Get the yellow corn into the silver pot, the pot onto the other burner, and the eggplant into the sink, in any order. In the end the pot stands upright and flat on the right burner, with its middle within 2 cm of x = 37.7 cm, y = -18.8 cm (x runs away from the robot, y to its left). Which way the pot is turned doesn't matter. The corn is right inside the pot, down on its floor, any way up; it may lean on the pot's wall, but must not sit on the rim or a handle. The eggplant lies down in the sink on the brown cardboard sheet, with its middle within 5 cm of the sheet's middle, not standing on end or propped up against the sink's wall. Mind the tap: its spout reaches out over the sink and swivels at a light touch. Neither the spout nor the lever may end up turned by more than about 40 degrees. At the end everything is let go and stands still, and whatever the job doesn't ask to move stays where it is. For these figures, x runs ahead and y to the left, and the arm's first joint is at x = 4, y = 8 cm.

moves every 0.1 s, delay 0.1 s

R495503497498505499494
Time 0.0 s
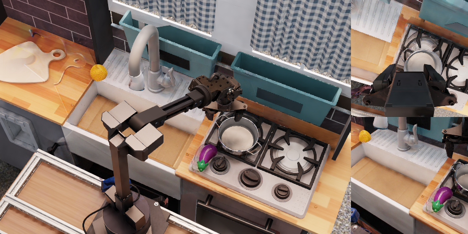C557 R528775427509597522400508506049

R492503493496510497494
R479510485491519494500
R470514480488528491500
R474521482487528491500
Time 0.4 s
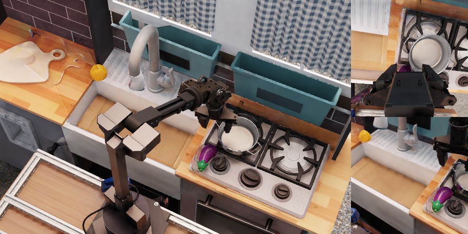C557 R524779422513599510404510525044

R484526485486528492500
R495522491490519495500
R500517495493509498500
R502508497497504498500
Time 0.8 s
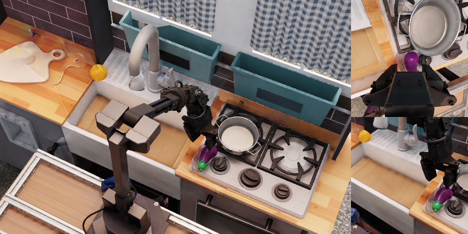C557 R516787416523596485423528557044

R502502499
hold
hold
hold
hold
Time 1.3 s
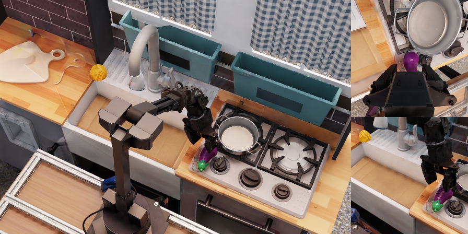C557 R516789415524595482426530560044

hold
hold
R502505499
R503509498
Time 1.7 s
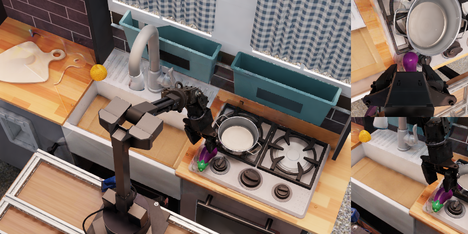C557 R516789415524595481425531559044

R505516497
R506520495
R505517495
R504512496
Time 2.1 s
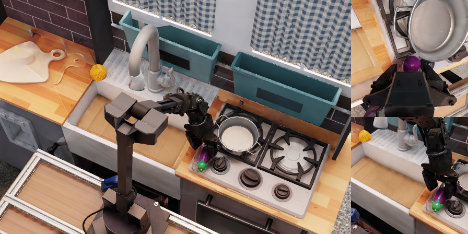C557 R518795414525595481425531558044

R503506499
R502502499
R501500500500500500476
R501500500501500500476
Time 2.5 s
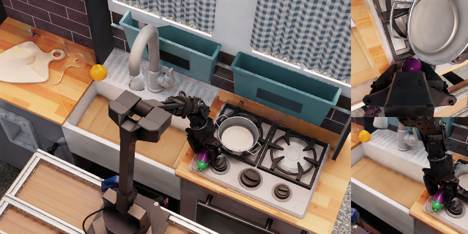C557 R518797413525595481425531558039

R501500500501501500487
R501500500501501500489
R501500500501500500489
R501500500500500500489
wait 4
R498493502
R496486503501500501490
R488476510508500508490
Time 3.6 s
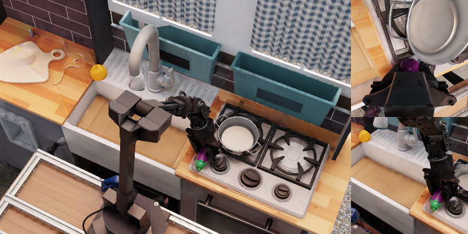C557 R518797413524595480425531558031

R480468517514500515490
R467477526519500517490
R455490533521501519490
R447506535519499521490
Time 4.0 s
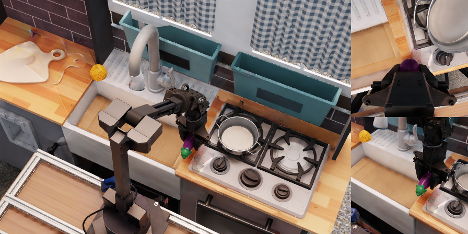C557 R507790420500600499423501564031

R444516534518498520490
R449529529510498512490
R453541525501497505490
R457547522499496503490
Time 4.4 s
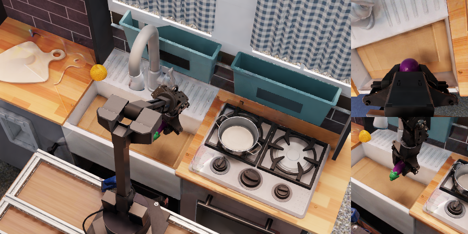C557 R489798434480596522427471562031

R461548520499496502490
R472540515499497501490
R479532513499497501490
R487521510
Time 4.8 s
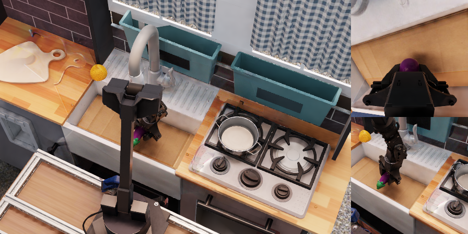C557 R477814439478595520427470561031

R491516507
R494507506501499500519
R495502505501499500519
R496499505502499501512
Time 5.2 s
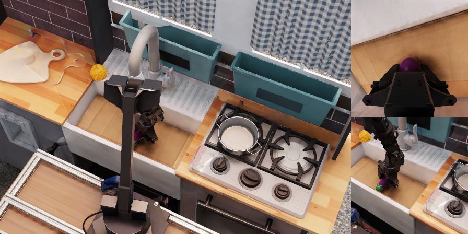C557 R474821441478596519427471561041

R496499504
R497499504
R497499503
R498499503
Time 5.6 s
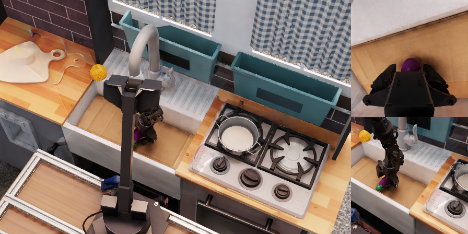C557 R474821441477595520427470561048

R498499502
hold
hold
hold
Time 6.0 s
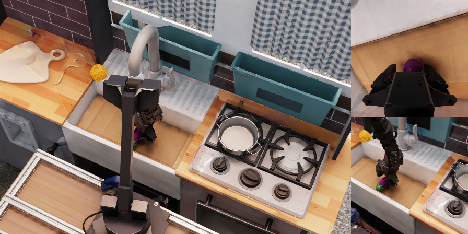C557 R474821442477595521426469560048

hold
R500494497
R501489493
R501475484
R501461476
R490453474502496494500
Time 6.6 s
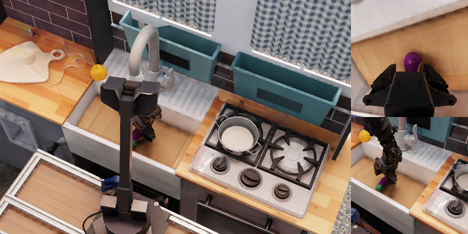C557 R473815439477595520426469560048

R481449474503493489500
R468452482505488486500
R460457492506485483500
R461469513508485484500
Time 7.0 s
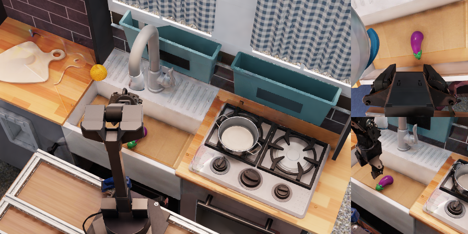C557 R466797431491597521418481553048

R464478533511486485500
R469483550513489486500
R472492552510489487500
R478499554508491488500
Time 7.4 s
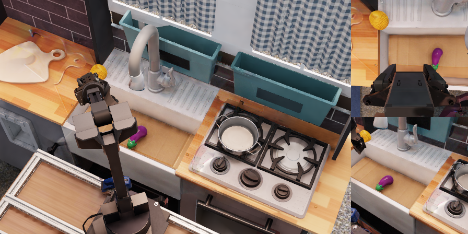C557 R454787446507593537407493536048

R481503556508493488500
R488509547504496493500
R493513538
R499511526
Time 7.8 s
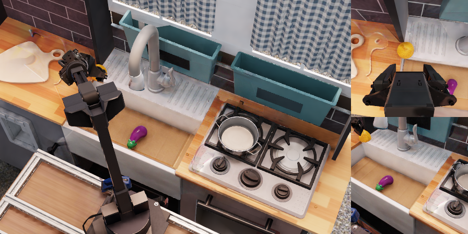C557 R446788467514587546403502526048

R501509516
R504505507
R504502503
R504500500
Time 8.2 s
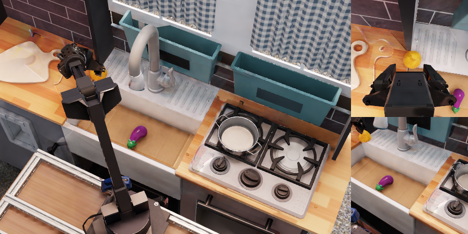C557 R445791472514588546403502525048

R504500500
R503500500
R504500500
R502500500
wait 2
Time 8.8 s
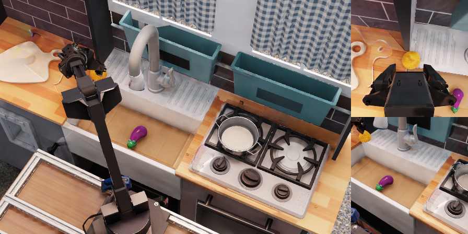C557 R445791472515588546403503525048

hold
R503506504
R505513507500501500500
R506519510
R505521512
R503518511
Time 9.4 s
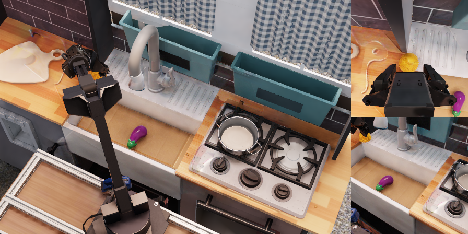C557 R447796474515588544404503527048

R503516509
R501508506
R501503503
R500499502502500500480
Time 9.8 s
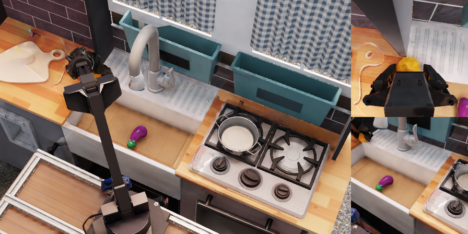C557 R448801477515589543404503527048

R499499502502500500480
R499499502501499499489
R500499502501499500491
R500499501501500500492
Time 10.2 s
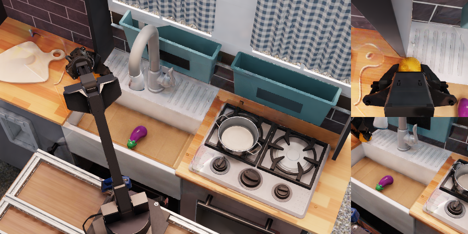C557 R448801477515589544404503528037

R499500501501500500492
hold
hold
hold
